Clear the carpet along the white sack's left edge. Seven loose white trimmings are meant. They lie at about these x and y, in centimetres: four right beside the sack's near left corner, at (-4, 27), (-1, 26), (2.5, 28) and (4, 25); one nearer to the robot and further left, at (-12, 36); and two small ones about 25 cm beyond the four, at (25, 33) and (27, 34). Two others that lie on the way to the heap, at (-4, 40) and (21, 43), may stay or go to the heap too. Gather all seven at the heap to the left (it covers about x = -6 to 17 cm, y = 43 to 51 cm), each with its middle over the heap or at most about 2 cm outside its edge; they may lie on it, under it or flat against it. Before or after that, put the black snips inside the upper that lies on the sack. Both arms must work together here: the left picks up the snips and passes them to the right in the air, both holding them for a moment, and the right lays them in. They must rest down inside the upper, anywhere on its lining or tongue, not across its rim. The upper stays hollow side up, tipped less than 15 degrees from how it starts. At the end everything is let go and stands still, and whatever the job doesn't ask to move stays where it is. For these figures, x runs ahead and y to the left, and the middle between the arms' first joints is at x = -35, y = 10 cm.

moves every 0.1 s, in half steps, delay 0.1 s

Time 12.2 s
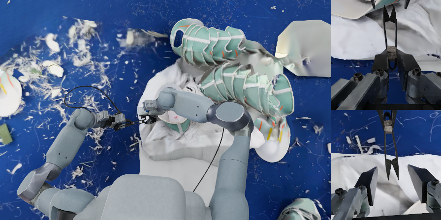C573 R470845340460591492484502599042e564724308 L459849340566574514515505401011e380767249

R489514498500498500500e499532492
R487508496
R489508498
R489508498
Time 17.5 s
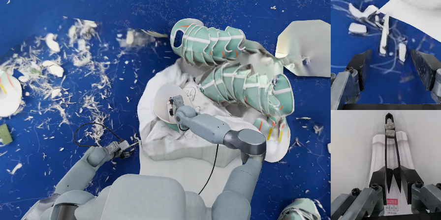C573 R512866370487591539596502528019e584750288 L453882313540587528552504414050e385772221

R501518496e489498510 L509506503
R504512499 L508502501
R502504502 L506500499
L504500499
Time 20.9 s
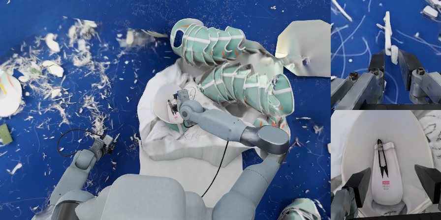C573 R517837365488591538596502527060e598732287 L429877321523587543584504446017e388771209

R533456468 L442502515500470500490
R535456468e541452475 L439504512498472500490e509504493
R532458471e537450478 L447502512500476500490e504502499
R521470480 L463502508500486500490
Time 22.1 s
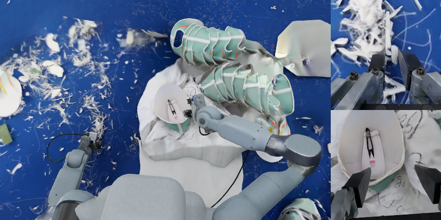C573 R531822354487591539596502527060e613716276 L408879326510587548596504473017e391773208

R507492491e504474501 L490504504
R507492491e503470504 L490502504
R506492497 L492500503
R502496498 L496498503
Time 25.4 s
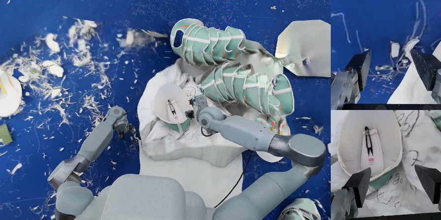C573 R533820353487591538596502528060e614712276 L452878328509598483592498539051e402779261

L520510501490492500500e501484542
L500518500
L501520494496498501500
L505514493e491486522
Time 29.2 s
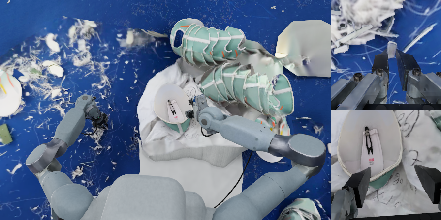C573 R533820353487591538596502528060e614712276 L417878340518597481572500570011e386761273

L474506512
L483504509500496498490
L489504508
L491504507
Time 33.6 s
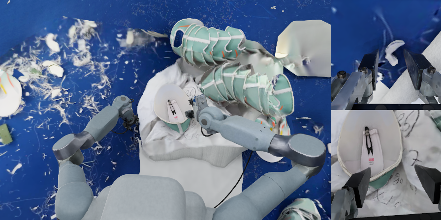C573 R533820353487591538596502528060e614712276 L458883340513597478584500554032e406767285

L506500497
L504500497
L504500497
L504500497
L506500497
L504500497
L504502497
L504502497
L504500497
hold
L504502497500500498468
L502502498500500500468
L502500498500500500480
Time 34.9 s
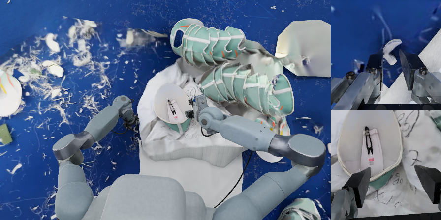C573 R533820352487591538596502528060e614712276 L458883340514597479584500554020e406767285

L502500498500500500481
L500500498500500500481
L495486497
L491472497
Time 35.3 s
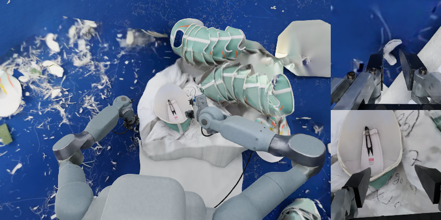C573 R533820352487591538596502528060e614712276 L458883339514597479584500554020e405767284

L471468494
L454470489500498498490
L435486484500494500490
L437496484
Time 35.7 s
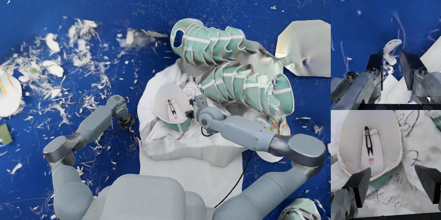C573 R533820352487591538596502528060e614712276 L451877338514597479584500555020e397764282

L438502481498496500490
L437500484500494500490
L433500484500494500490
L432502482500494500490
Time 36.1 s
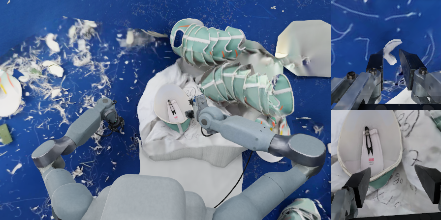C573 R533820352487591538596502528060e614712276 L437877335515597479582500558020e389761277

L435502484
L434502482500496498490
L434500482498494498490
L432500482498494500490
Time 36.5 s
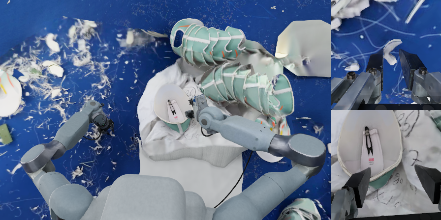C573 R533820352487591538596502528060e614712276 L423877332516597480580500560020e381758272

L431502485500494502490
L435504484500494500490
L458502488
L466504491
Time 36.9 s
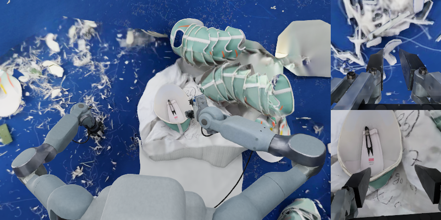C573 R533820352487591538596502528060e614712276 L410878329516597480578500563020e376755268

L471506494500498500490
L464508491
L470506493
L479504495
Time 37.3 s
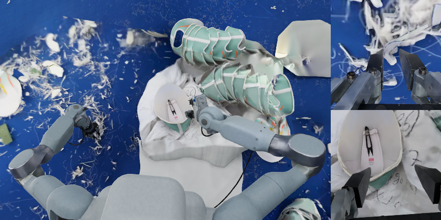C573 R533820352487591538596502528060e614712276 L405879327517597480577500564020e374754267

L481504497
L483504497
L483506495
L483506495
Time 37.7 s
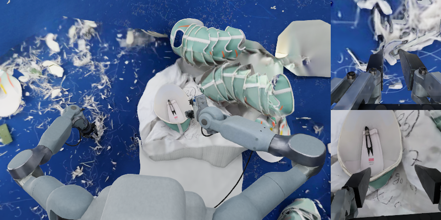C573 R533820352487591538596502528060e614712276 L402880327517597480577500564020e374753266

L483506495
L487504496
L493502497
hold
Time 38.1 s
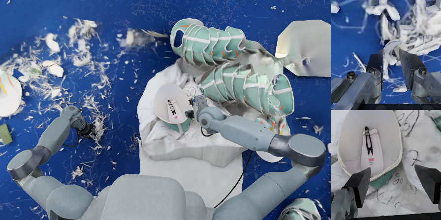C573 R533820352487591538596502528060e614712276 L399880326517597480577500564020e373753266

hold
L498498498500498500515
L498496498500498500515
L509490491500498500513
L521486480
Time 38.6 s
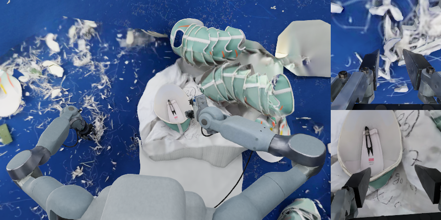C573 R533820352487591538596502528060e614712276 L399880326517597480576500565032e373752265

L537486464502496502493
L547486452505490505492
L556492443505486507494
L560496444505482507500
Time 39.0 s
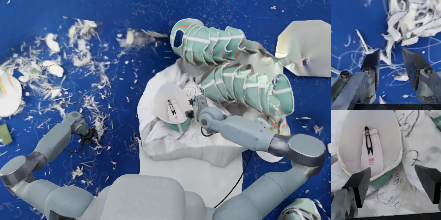C573 R533820352487591538596502528060e614712276 L405878319514598484571501570027e369750259

L560498442506480509500
L556498445507480509500
L556498443507482509500
L554498443506480509500
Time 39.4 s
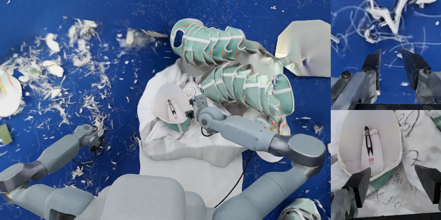C573 R533820352487591538596502528060e614712276 L414878308508599491559503581026e367750253

L558498442506480509500e511528466
L560498444506482509500e515534465
L545498463502488502500
L536500472502490502500
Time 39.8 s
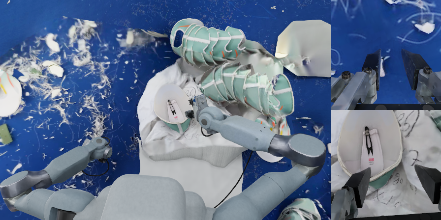C573 R533820352487591538596502528060e614712276 L423878297501600496547503588026e368755247

L527500476505486507500
L539502465503490504500
L527500476502494502500
L516508487
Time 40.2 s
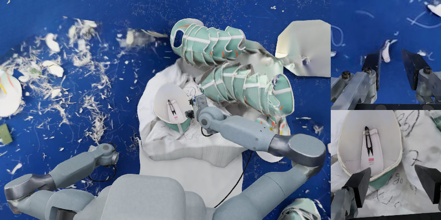C573 R533820352487591538596502528060e614712276 L428878293497600499539502592026e370758245

L513516490500498500500e515522479
L509518493500496500500e516524475
L507512491
L502512498
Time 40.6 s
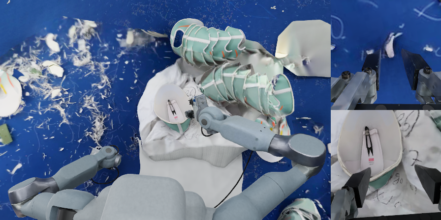C573 R533820352487591538596502528060e614712276 L430880291496600500537502593026e373761242

L502514502
L500514502
L502512502e513516482
L502506500e511514482
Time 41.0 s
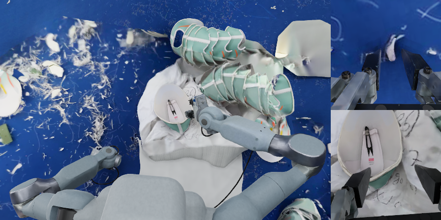C573 R533820352487591538596502528060e614712276 L429883291496600500537502593026e374762241

L503502495
hold
hold
hold
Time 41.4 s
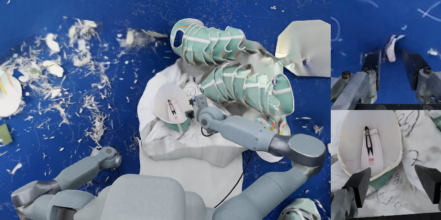C573 R533820352487591538596502528060e614712276 L430883291496600500537501593026e375764239

L502500500500500500474
L502500500500500500474
L502500500500500500485
L504500499500500500490
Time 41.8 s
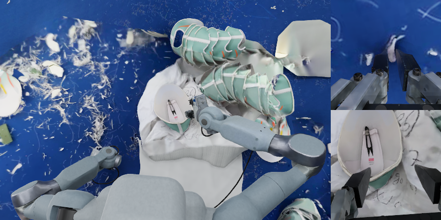C573 R533820352487591538596502528060e614712276 L429883291496600500537502593011e375764239

L504500499500500500490
L502500500500500500490
L499486506
L497470509
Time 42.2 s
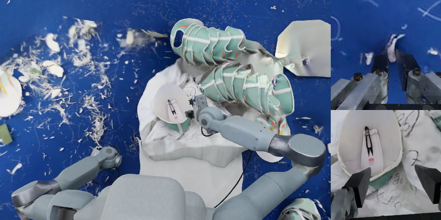C573 R533820352487591538596502528060e614712276 L430883291496600499537502593011e375764239

L490464536502506500490
L483468557502510500490
L475482573502512500490e503500518
L469494574502512502490e509506519
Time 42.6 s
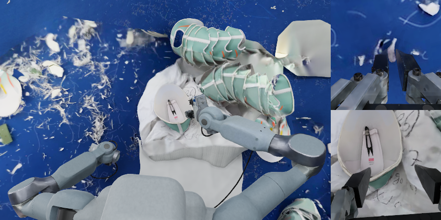C573 R533820352487591538596502528060e614712276 L428877297497600499542502591011e373762242

L471502571502512502490
L473500573500514500490
L471500573500512500490
L471500573502512502490
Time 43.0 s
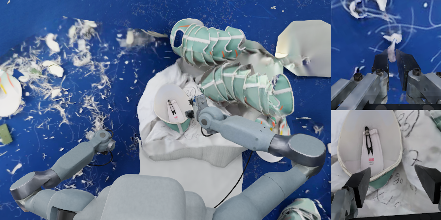C573 R533820352487591538596502528060e614712276 L422877312497600500552502586011e375762248

L475502571502512502490
L475502571500512500490
L473500573500514500490
L471500575502514500490e521510531
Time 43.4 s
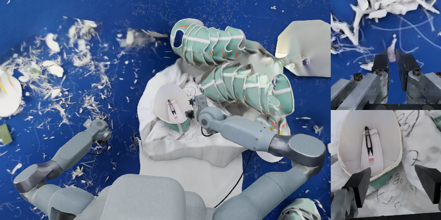C573 R533820352487591538596502528060e614712276 L418878325497600500560502580011e377763255

L473500573502512500490e523510531
L474502565500510500490
L479498548502506502490
L486502537502504502490
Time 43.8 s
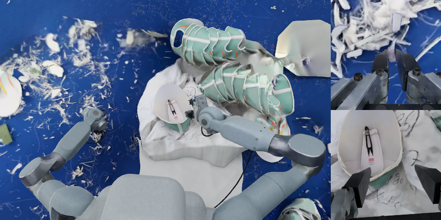C573 R533820352487591538596502528060e614712276 L413878338496600501567502574011e381764261

L491508532
L490506536500502500490
L489504530500502500490
L491502522
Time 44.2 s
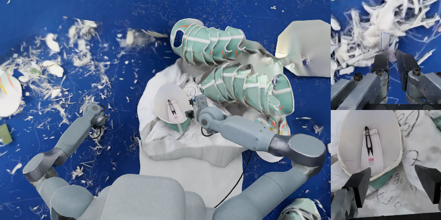C573 R533820352487591538596502528060e614712276 L410879344496600501569502572011e383764265

L493502517
L496504515
L497504517500502500490
L496506515
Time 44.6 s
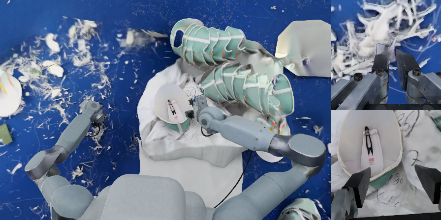C573 R533820352487591538596502528060e614712276 L409880347496600501570502572011e385764268

L495504517
L498502511
L499500506
L501500504
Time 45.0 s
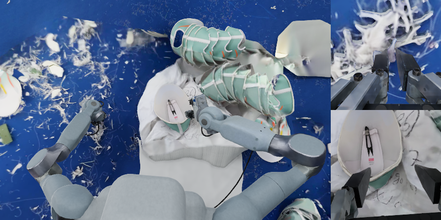C573 R533820352487591538596502528060e614712276 L408880350496600501570502571011e386764269

L503500504
L503500504
hold
hold
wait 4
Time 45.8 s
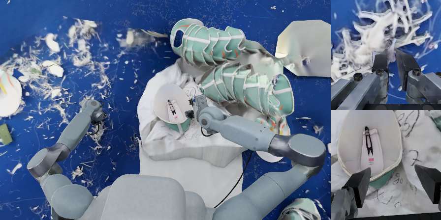C573 R533820352487591538596502528060e614712276 L408880350496600501570502571011e386764270

hold
L500496500500500500514
L500494500500500500512
L509490509500500500510
L513486518
L532486535504504501500
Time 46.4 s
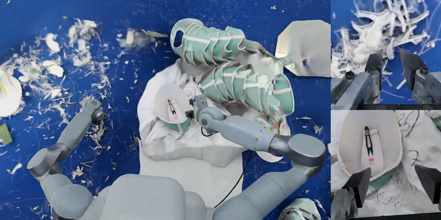C573 R533820352487591538596502528060e614712276 L409879351496600501570502571022e387764270

L543488544509508505500
L550494547511512508500
L550498547514514510500
L552502544516516510500
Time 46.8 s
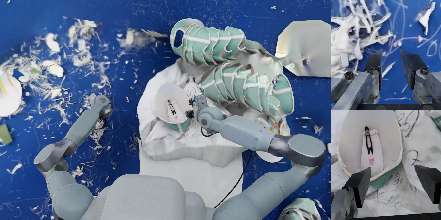C573 R533820352487591538596502528060e614712276 L418877360491599508575501566022e392766275

L549504543516516512500
L549504543514516512500
L550502545514516510500
L546502545514514512500e545514513
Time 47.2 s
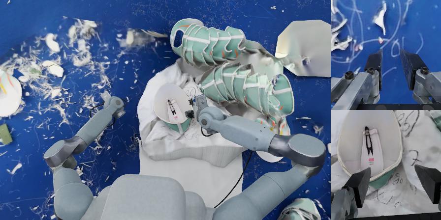C573 R533820352487591538596502528060e614712276 L428878370485597521582500557022e400768279

L545502543514514512500e547516513
L551504543516516510500
L541502542514514512500
L524504523507508507500
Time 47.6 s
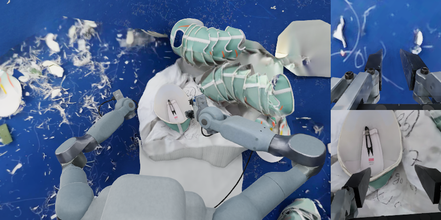C573 R533820352487591538596502528060e614712276 L438878380480592534588502547022e409770282

L522504521507506505500
L512506524509508507500
L524506523507508505500
L512504514503504506500
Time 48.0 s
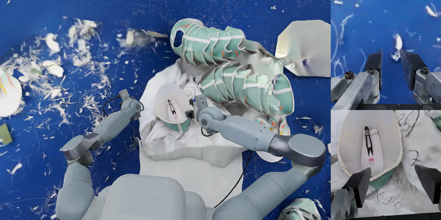C573 R533820352487591538596502528060e614712276 L444879385479589541591503541022e415771285

L502508512
L498512512502500502500
L494512511
L495510507
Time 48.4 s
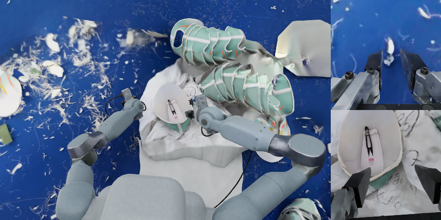C573 R533820352487591538596502528060e614712276 L445880387478588543592504540022e419771286

L495510507
L495512507
L493512507
L493508505
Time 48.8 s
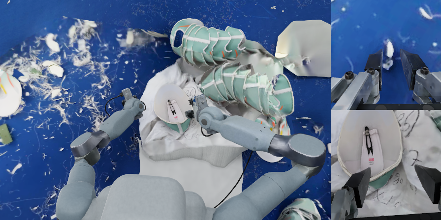C573 R533820352487591538596502528060e614712276 L445883389478588543592504540022e422770287

L494504501
hold
hold
hold
L500500500500502500478
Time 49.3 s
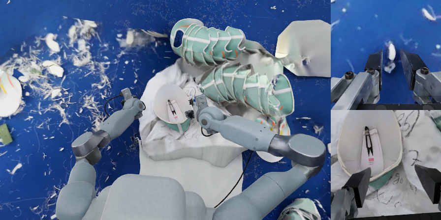C573 R533820352487591538596502528060e614712276 L444883389477588543592504540022e423770288

L500500500500502500478
L498500500500500500488
L496500501500500500493
L496500499500500500493
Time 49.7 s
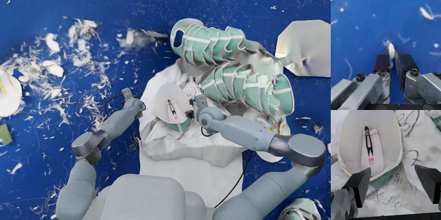C573 R533820352487591538596502528060e614712276 L445883389478588543592504539008e422770288

L494500499500498500493
L491486497
L489472494
L475468482500506500493
L462472467500514500493
L448488456500516500493
